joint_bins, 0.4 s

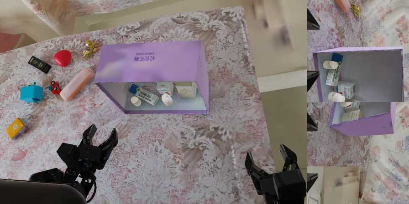R joints 21 -87 59 -129 -42 -31 -45, 252 -270 170, 85 23 -47, 26 -96 0, 69. L joints -27 62 -103 -112 44 -32 60, 311 197 110, 91 -13 -38, -14 -99 0, 68. Camera 155 -198 890, 29 28 -91, 8 -96 -27

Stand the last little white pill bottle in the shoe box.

128 128 128 128 128 128 128 166 125 202 114 82 127 126 84 167
